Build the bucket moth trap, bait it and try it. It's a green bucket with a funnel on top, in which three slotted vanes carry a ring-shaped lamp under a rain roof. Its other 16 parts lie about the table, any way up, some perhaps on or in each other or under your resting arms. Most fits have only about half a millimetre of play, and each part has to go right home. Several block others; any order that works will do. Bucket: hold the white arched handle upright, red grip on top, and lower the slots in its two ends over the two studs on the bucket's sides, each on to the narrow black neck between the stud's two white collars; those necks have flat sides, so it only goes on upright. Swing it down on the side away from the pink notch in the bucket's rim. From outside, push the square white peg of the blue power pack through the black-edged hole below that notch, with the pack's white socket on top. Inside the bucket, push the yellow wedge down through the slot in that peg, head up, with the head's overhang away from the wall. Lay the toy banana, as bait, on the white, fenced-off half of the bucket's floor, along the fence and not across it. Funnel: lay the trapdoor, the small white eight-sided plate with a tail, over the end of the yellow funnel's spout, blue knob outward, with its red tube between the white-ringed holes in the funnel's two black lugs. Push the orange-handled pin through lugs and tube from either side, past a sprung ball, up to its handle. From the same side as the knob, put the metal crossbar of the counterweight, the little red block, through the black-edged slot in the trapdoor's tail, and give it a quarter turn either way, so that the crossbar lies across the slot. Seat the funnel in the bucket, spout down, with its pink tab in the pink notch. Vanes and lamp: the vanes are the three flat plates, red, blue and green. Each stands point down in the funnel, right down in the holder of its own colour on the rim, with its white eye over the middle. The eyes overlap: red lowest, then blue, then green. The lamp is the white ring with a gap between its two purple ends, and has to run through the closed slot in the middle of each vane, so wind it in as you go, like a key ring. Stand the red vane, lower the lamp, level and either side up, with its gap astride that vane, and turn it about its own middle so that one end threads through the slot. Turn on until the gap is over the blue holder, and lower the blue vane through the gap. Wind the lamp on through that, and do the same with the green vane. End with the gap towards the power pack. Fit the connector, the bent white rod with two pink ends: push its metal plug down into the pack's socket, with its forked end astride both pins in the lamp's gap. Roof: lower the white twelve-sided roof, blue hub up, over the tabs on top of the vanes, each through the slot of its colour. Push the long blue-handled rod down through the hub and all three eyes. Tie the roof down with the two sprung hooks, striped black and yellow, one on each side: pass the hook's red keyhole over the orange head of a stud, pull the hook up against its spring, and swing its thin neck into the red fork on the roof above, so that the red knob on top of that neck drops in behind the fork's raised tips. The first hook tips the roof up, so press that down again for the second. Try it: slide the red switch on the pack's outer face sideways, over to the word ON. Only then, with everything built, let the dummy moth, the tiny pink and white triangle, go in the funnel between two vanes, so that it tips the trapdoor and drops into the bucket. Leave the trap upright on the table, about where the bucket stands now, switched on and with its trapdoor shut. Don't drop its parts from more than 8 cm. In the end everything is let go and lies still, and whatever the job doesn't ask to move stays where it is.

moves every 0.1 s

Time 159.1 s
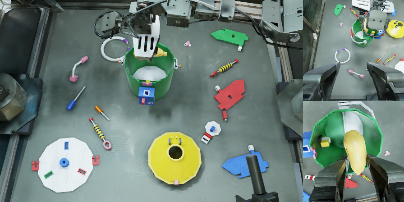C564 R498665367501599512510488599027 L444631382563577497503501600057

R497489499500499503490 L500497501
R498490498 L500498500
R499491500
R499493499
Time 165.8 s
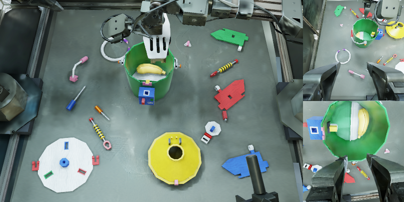C564 R504659361498599510495490599032 L444630383564577498503501600057

R531497467497481501500
R533504467497480501500
R526505474498484501500
R526509474498485501500
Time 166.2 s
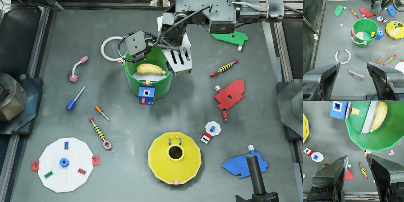C564 R513660352495600507475492597032 L444630383564577498503501600057

R528514473497484500500
R527513475497485500500
R527517475498484500500
R529520475498484500500
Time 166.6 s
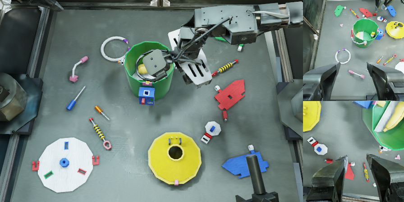C564 R522664344493600504459493591031 L444630383564577498503501600057

R528521474498484499500
R528523475498484499500
R529527475498484498500
R529527475498484498500
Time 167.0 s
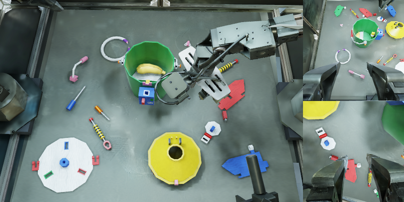C564 R530671337492600501443495582031 L444630383564577498503501600057

R528528476498484498500
R529530476498484497500
R529532477498485497500
R526532479498486497500
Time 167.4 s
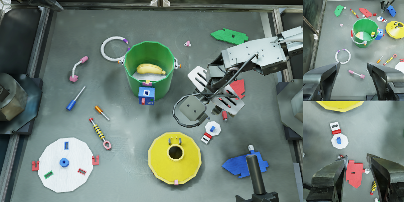C564 R537679330493600498431497572031 L444630383564577498503501600057

R522529482498488497500
R519526485499490497500
R517523488499492497500
R513517491500494498500
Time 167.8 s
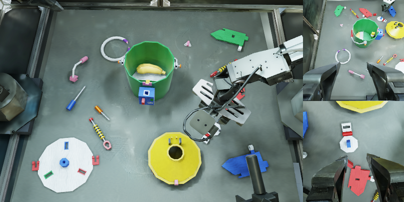C564 R541686325494600496423498564031 L444630383564577498503501600057

R511518494500496497500
R509518495500497497500
R509518497500497497500
R509517497500498497500
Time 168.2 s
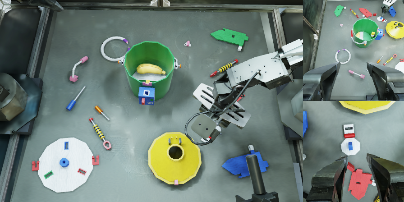C564 R542690324493600496422498562031 L444630383564577498503501600057

R509517497500498497500
R509516496500498497500
R509516496500498497500
R510513496500498497500
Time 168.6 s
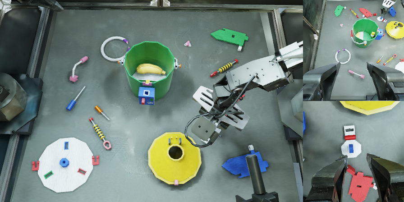C564 R542693324493600496421497562031 L444630383564577498503501600057

R509510497500498497500
R509509497500498496500
R509509497500498496500
R509508498500498497500
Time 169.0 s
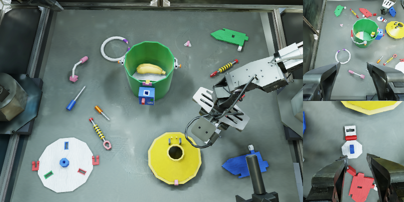C564 R543694324494600496421498561031 L444630383564577498503501600057

R508506497500498497500
R507505498
R505504499
R503503500
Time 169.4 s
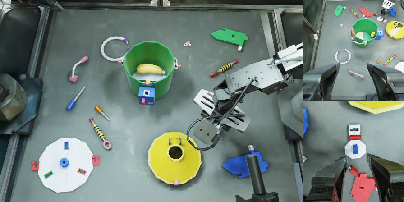C564 R544695323496600495420500560031 L444630383564577498503501600057

hold
hold
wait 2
R500506500
R500511500
